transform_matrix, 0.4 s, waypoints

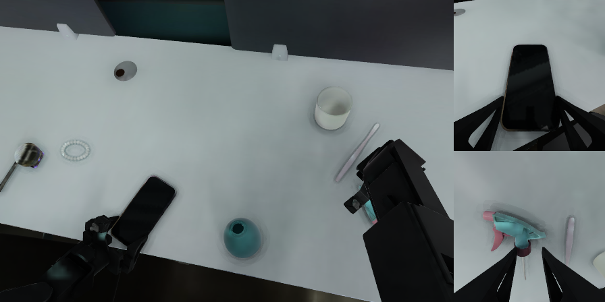R 589 -329 40, 5 -3 -100, 70 72 1, 40. L 440 216 13, 71 -33 -62, -42 -91 0, 85. Camera 326 -126 830, 37 16 -92, 13 -98 -12
right matrix: -0.714 0.698 0.054 0.589 0.697 0.716 -0.035 -0.329 -0.063 0.013 -0.998 0.040; gripper: 0.040
left matrix: 0.566 -0.423 0.708 0.440 -0.262 -0.906 -0.333 0.216 0.782 0.003 -0.623 0.013; gripper: 0.085

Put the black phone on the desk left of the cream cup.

right matrix: -0.701 0.712 0.028 0.579 0.711 0.702 -0.031 -0.337 -0.042 -0.002 -0.999 0.027
left matrix: 0.568 -0.423 0.706 0.448 -0.267 -0.906 -0.328 0.211 0.779 -0.002 -0.628 0.030; gripper: 0.045
